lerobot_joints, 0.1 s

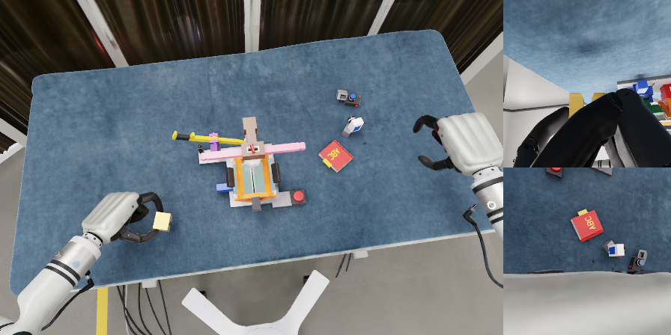R joints 7 -57 17 -110 -79 66 -23, 370 -361 177, 31 47 -83, 92 9 39, 46, tips -20 92 116, -35 129 136, -30 86 77, -42 86 60, -61 81 54. L joints -31 -72 4 -102 80 56 -6, 311 188 80, -19 -77 -61, 96 -28 6, 35, tips 11 92 115, 33 121 142, 31 83 84, 45 84 67, 61 81 58. Camera 147 10 760, 35 -5 -93, -14 -99 0
{"right_j1.pos": 6.8, "right_j2.pos": -56.5, "right_j3.pos": 17.4, "right_j4.pos": -110.1, "right_j5.pos": -79.2, "right_j6.pos": 65.9, "right_j7.pos": -23.4, "right_grip.pos": 44, "right_thumb_x.pos": -20.2, "right_thumb_y.pos": 92.0, "right_thumb_z.pos": 115.8, "right_index_x.pos": -35.5, "right_index_y.pos": 129.3, "right_index_z.pos": 136.2, "right_middle_x.pos": -30.1, "right_middle_y.pos": 86.3, "right_middle_z.pos": 77.4, "right_ring_x.pos": -42.1, "right_ring_y.pos": 85.6, "right_ring_z.pos": 60.0, "right_little_x.pos": -61.0, "right_little_y.pos": 80.6, "right_little_z.pos": 53.9, "left_j1.pos": -31.1, "left_j2.pos": -71.6, "left_j3.pos": 3.9, "left_j4.pos": -101.7, "left_j5.pos": 80.0, "left_j6.pos": 56.1, "left_j7.pos": -6.0, "left_grip.pos": 34, "left_thumb_x.pos": 10.8, "left_thumb_y.pos": 91.5, "left_thumb_z.pos": 114.9, "left_index_x.pos": 33.4, "left_index_y.pos": 121.3, "left_index_z.pos": 141.8, "left_middle_x.pos": 30.8, "left_middle_y.pos": 83.2, "left_middle_z.pos": 83.7, "left_ring_x.pos": 44.5, "left_ring_y.pos": 83.9, "left_ring_z.pos": 67.5, "left_little_x.pos": 60.9, "left_little_y.pos": 80.8, "left_little_z.pos": 57.7}

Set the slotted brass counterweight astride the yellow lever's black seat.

{"right_j1.pos": 6.8, "right_j2.pos": -56.5, "right_j3.pos": 17.4, "right_j4.pos": -110.1, "right_j5.pos": -79.2, "right_j6.pos": 65.9, "right_j7.pos": -23.4, "right_grip.pos": 51, "right_thumb_x.pos": -19.9, "right_thumb_y.pos": 92.7, "right_thumb_z.pos": 114.9, "right_index_x.pos": -35.5, "right_index_y.pos": 129.1, "right_index_z.pos": 136.2, "right_middle_x.pos": -30.1, "right_middle_y.pos": 86.3, "right_middle_z.pos": 77.4, "right_ring_x.pos": -42.1, "right_ring_y.pos": 85.6, "right_ring_z.pos": 59.9, "right_little_x.pos": -61.0, "right_little_y.pos": 80.6, "right_little_z.pos": 53.9, "left_j1.pos": -35.4, "left_j2.pos": -68.9, "left_j3.pos": -2.1, "left_j4.pos": -112.2, "left_j5.pos": 64.6, "left_j6.pos": 57.6, "left_j7.pos": 9.5, "left_grip.pos": 0, "left_thumb_x.pos": 10.8, "left_thumb_y.pos": 91.5, "left_thumb_z.pos": 114.9, "left_index_x.pos": 33.4, "left_index_y.pos": 120.9, "left_index_z.pos": 141.7, "left_middle_x.pos": 30.8, "left_middle_y.pos": 83.2, "left_middle_z.pos": 83.7, "left_ring_x.pos": 44.5, "left_ring_y.pos": 83.9, "left_ring_z.pos": 67.5, "left_little_x.pos": 60.9, "left_little_y.pos": 80.8, "left_little_z.pos": 57.7}
